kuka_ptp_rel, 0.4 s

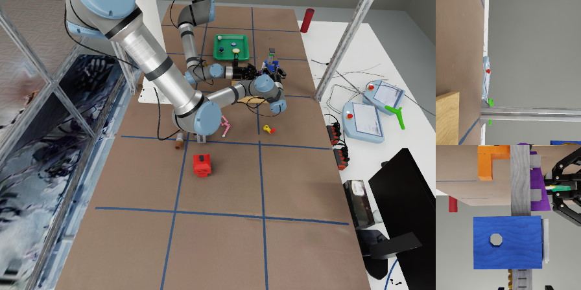R joints 49 -45 64 -142 236 38, 643 -37 245, -4 100 0, -100 -4 -1, 43. L joints -17 -158 -42 24 -344 39, 609 63 116, 100 4 0, 0 1 100, 14. Camera 410 -1103 1005, -3 57 -82, 100 6 1

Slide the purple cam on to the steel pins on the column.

R: GRIP(43.0)
L: PTP_REL {A1 0.05, A2 -0.59, A3 0.82, A4 -0.21, A5 -0.05, A6 -0.01}
L: GRIP(0.1)
